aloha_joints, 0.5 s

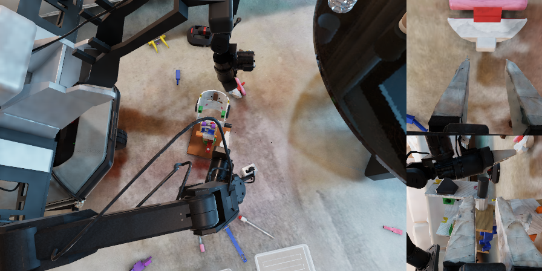R joints 17 135 -66 -80 56 47, 366 -36 199, 26 95 -17, -1 -17 -99, 18. L joints -16 129 -86 -15 19 -29, 389 215 71, 17 7 -98, 39 -92 1, 38. Camera 298 -308 987, 0 33 -94, 100 0 0
[-0.287, 2.253, -1.497, -0.256, 0.323, -0.512, 0.38, 0.290, 2.361, -1.149, -1.400, 0.978, 0.813, 0.18]

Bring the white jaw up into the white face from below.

[-0.277, 2.306, -1.556, -0.257, 0.315, -0.505, 0.39, 0.290, 2.361, -1.149, -1.400, 0.978, 0.813, 0.18]
